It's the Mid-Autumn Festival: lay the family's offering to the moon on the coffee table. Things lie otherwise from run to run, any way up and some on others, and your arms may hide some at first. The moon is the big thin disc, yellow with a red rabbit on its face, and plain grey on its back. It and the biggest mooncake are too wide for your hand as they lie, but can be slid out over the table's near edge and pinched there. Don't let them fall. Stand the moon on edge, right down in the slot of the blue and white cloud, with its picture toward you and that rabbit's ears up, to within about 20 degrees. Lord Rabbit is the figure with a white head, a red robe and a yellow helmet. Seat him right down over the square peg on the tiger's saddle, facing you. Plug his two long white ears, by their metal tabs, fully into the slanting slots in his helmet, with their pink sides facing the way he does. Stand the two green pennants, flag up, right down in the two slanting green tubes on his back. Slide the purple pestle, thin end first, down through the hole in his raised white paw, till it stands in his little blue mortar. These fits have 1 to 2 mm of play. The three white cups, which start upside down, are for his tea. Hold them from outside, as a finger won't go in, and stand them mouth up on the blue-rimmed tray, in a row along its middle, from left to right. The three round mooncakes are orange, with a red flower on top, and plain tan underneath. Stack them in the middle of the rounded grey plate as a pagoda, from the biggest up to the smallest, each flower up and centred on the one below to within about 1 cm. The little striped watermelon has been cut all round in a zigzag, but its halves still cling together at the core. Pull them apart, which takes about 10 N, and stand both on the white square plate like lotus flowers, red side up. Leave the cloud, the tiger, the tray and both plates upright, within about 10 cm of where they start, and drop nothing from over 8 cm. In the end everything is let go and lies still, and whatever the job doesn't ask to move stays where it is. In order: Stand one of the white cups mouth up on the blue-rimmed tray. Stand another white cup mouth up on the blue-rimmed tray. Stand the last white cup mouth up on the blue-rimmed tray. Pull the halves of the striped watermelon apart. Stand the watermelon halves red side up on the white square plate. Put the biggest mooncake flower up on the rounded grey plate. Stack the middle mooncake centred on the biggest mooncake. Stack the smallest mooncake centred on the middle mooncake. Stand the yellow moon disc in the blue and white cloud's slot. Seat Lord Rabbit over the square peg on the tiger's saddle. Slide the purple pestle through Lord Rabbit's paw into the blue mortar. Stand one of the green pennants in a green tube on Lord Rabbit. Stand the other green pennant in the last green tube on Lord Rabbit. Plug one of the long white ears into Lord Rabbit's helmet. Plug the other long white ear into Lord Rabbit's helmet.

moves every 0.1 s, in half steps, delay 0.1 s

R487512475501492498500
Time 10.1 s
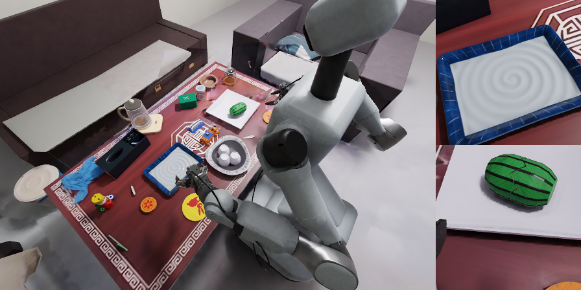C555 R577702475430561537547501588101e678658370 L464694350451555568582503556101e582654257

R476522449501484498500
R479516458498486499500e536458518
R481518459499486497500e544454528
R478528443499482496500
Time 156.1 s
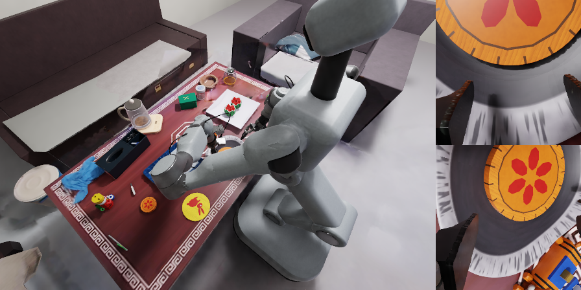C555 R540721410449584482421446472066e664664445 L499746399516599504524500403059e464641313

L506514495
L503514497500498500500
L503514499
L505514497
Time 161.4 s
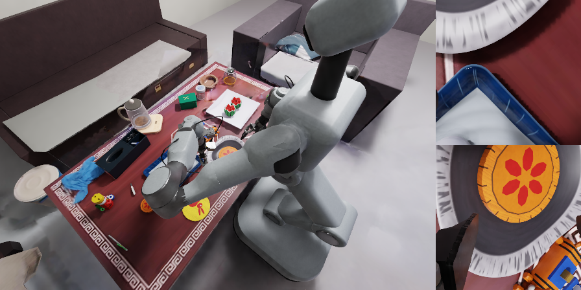C555 R540721410449584482421446472066e664664445 L480733381506600501521500402100e464629294

L443502453500502508500
L443502453498502508500
L465502472
L463502472500502506500
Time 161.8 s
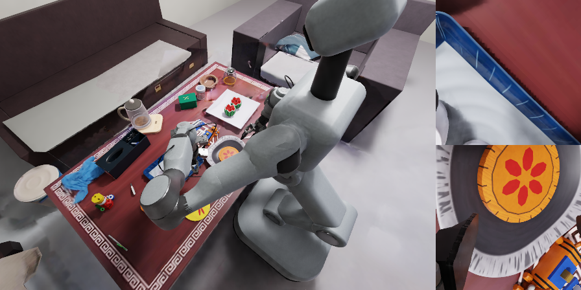C555 R540721410449584482421446472066e664664445 L469733372501600500520500402100e466626286

L453502462500504506500
L444502451498502508500
L463502472
L463502472499502504500
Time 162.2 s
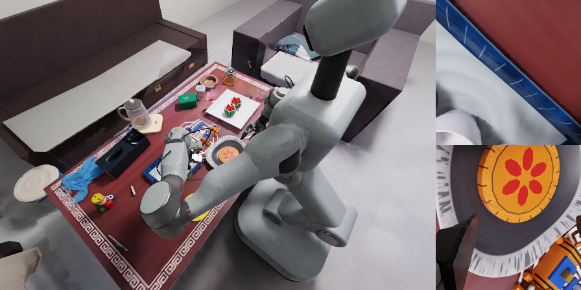C555 R540721410449584482421446472066e664664445 L460734365497600500518500402100e469623281

L451502462500504506500
L438502450499500510500
L464502468
L465502470499502504500
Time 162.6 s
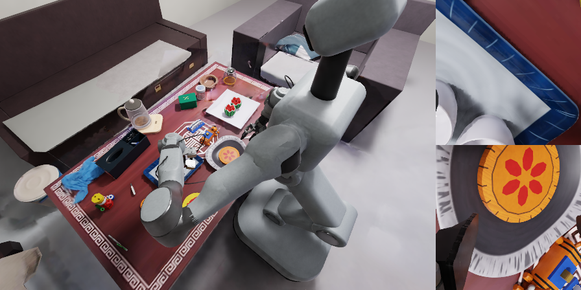C555 R540721410449584482421446472066e664664445 L451734357492600499516501401100e471621276

L453502462498504506500
L440502450498502508500
L461502469
L461502469498500506500
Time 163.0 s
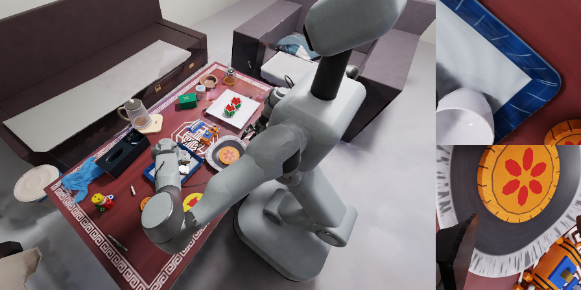C555 R540721410449584482421446472066e664664445 L442735350488599499514500401100e473619273

L451502462500502508500
L443502449498502508500
L464502466
L463504470498502506500
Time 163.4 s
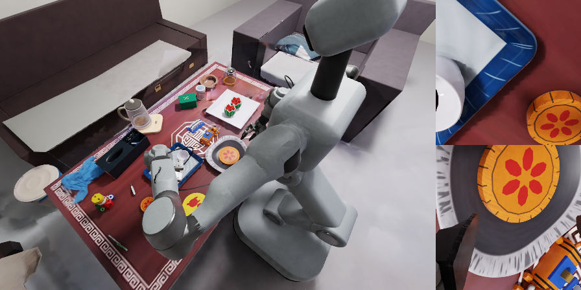C555 R540721410449584482421446472066e664664445 L433735342483599498512500401100e475618270

L451504462500504508500
L446504450498502506500
L465504464499500504500e510506486
L470502474499500504500e509508490
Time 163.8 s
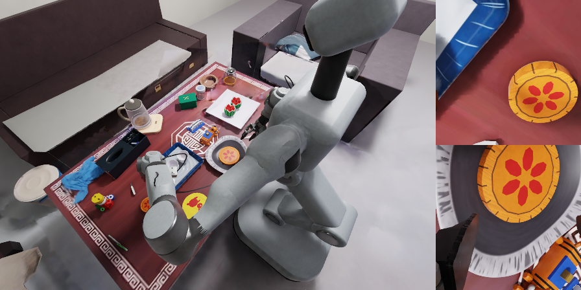C555 R540721410449584482421446472066e664664445 L424736335478598498510500400100e476617268

L474502477499502504500
L472502477
L479502479
L480500483499500502500
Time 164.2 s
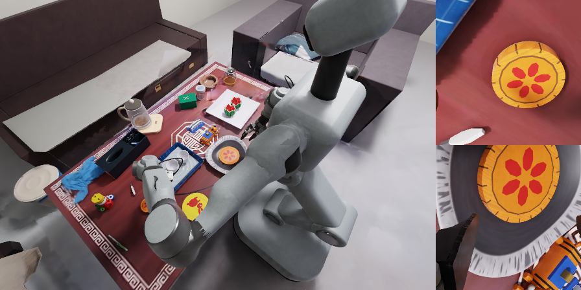C555 R540721410449584482421446472066e664664445 L419736331477597498508500400100e477617266

L483500486
L488502490499500502500
L490502491
L490502491499500502500
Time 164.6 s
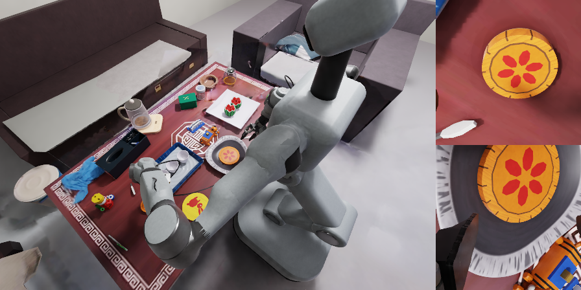C555 R540721410449584482421446472066e664664445 L416736329475597498508500400100e478617266

L491502489
L493502489
L496502492
L499502496
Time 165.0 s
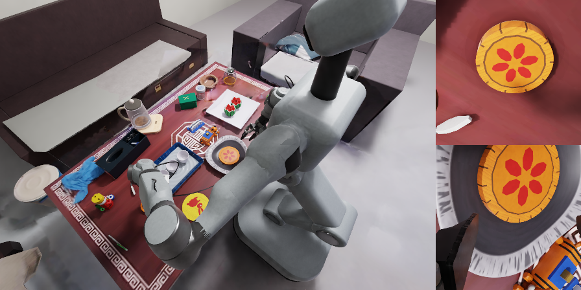C555 R540721410449584482421446472066e664664445 L415736328474597497509500400100e478617266

hold
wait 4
L490524499
L481550500
L480564498
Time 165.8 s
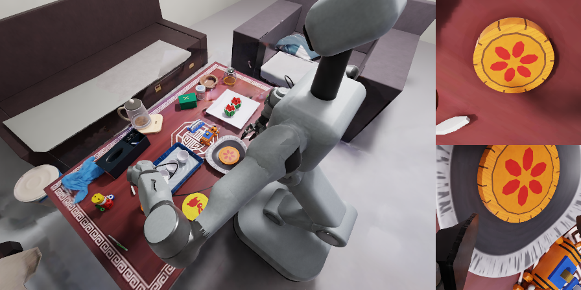C555 R540721410449584482421446472066e664664445 L413739328474597498508500400100e477618267

L480558496
L485542495
L489534496
L490530499
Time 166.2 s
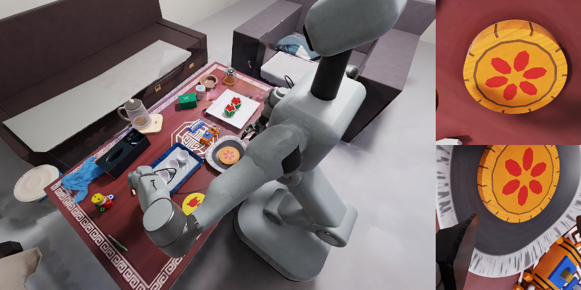C555 R540721410449584482421446472066e664664445 L409750328475597498508500400100e474623273

L492528498
L494522500
L496514501
L497512501
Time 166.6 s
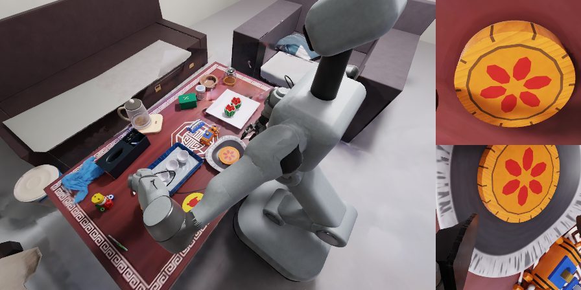C555 R540721410449584482421446472066e664664445 L408755327475597497508499400100e473625275

L497512501
L497514501
L497514503
L497512501e504514501
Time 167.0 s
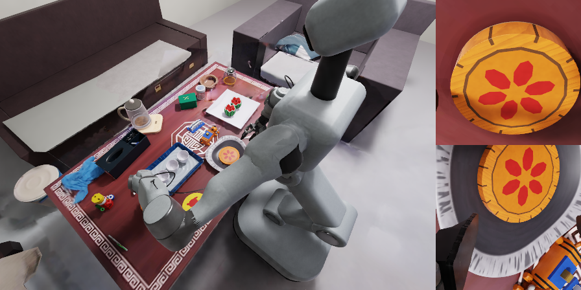C555 R540721410449584482421446472066e664664445 L407757327475597497508499400100e472627276

L499506502500502500468e504510499
L499502502502500501468
L499500504502500501477
L499500504500500500487
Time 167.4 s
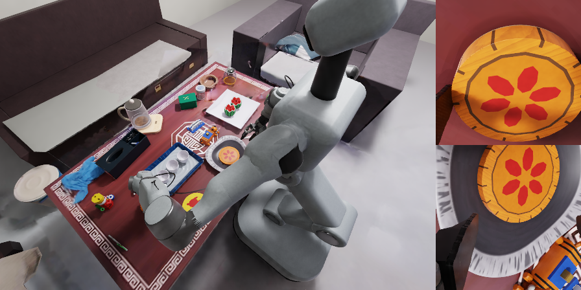C555 R540721410449584482421446472066e664664445 L407758327475597498508500400082e473628276

L499500504500500500487
L499498504500500500487
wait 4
R509504505501502496505 L501480503
R517506512502504492505 L501462503
